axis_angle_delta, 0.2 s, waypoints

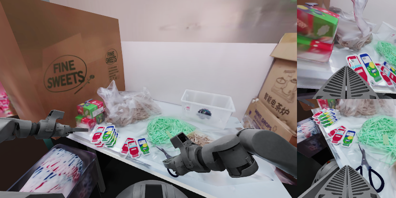R 136 -49 69, 47 41 -78, 62 -78 -3, 0. L 333 419 86, 65 -50 -57, -38 -86 33, 0. Base. Camera -240 24 587, 90 2 -44, 2 -100 0

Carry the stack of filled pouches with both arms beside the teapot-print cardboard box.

right position: 6.0 8.5 0.9; rotation: 0.83 -0.18 -0.53 3.8
left position: 0.3 0.0 -0.2; rotation: -0.20 0.90 -0.39 0.1
base: 0.0 -0.1 0.0
